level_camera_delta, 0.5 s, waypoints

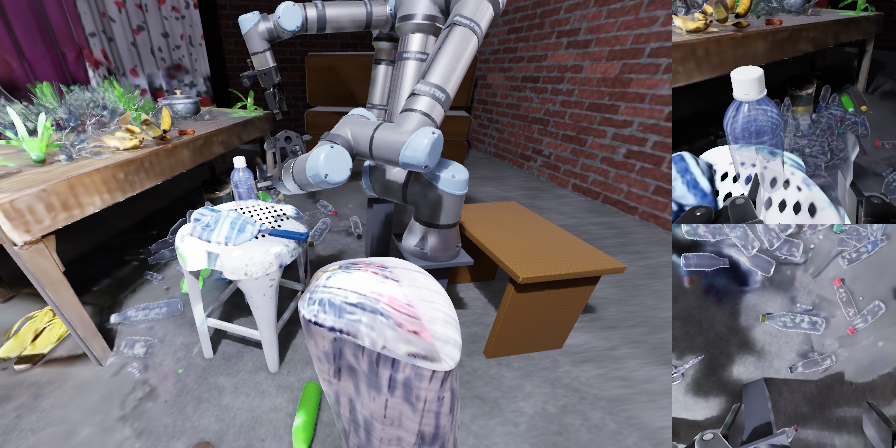R -206 151 1178, 23 96 17, 10 -20 97, 88. L -177 268 732, -55 38 74, 80 0 60, 59. Camera 778, 0 47 88, 100 0 0

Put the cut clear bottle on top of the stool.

R505508503500503501493 L500505500500500500461
